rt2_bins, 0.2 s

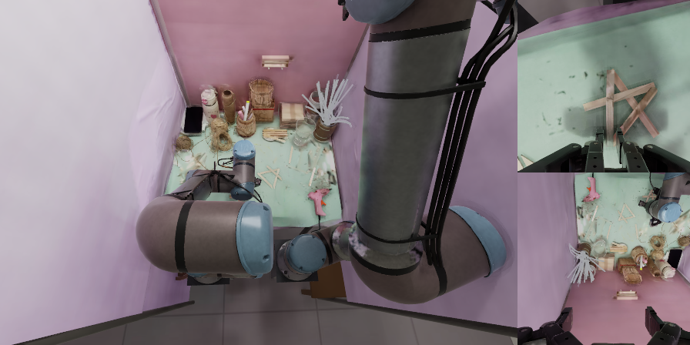R 384 -233 724, 48 0 -88, 1 100 1, 88. L 321 22 18, 0 0 -100, 31 95 0, 18. Camera -91 3 999, 44 -4 -90, -3 -100 2

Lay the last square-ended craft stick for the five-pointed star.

0 128 128 128 128 128 128 0 128 128 133 128 128 128 204
